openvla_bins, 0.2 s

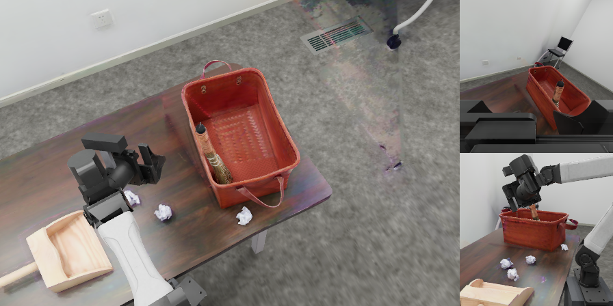R -191 15 1036, 36 -61 71, 92 9 -39, 73. Camera 1149, 0 -50 -86

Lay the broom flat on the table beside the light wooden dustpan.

154 118 133 145 150 154 251
